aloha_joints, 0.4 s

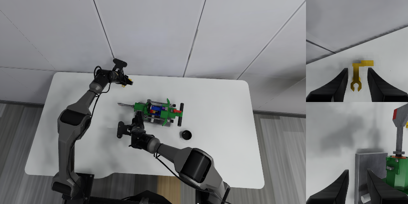R joints 62 118 -75 -42 36 4, 298 56 73, 50 14 -85, 86 -9 50, 29. L joints -13 137 -110 -8 39 13, 563 156 63, 45 -18 -87, -37 -93 0, 35. Camera 58 -45 958, 38 3 -92, 5 -100 -1
[-0.224, 2.383, -1.918, -0.135, 0.681, 0.232, 0.35, 1.078, 2.054, -1.312, -0.736, 0.636, 0.076, 0.29]

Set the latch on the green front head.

[-0.227, 2.425, -1.962, -0.138, 0.662, 0.234, 0.35, 1.078, 2.054, -1.312, -0.736, 0.636, 0.076, 0.30]
